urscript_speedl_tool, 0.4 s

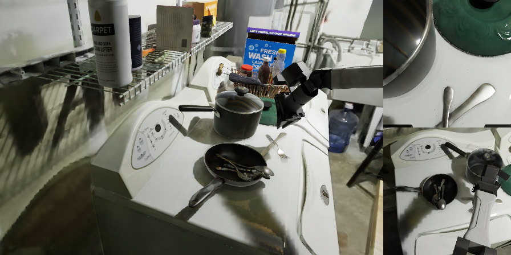R 353 451 809, -15 79 59, 97 1 23, 19. Camera 537, 3 51 86, 100 -6 0

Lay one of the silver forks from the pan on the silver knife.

speedl(in_tool([-0.020, -0.003, -0.094, 0.01, 0.01, 0.00]), a=5)
rq_move(187)
